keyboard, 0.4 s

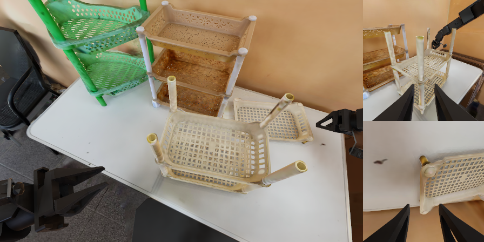R 500 500 268, -23 91 36, -96 -27 6, 41. L -158 321 60, 90 4 43, 43 0 -90, 29. Base. Camera 586, 0 87 50, 100 0 0

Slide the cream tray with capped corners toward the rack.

R> a1 f9 w6 k1 e2
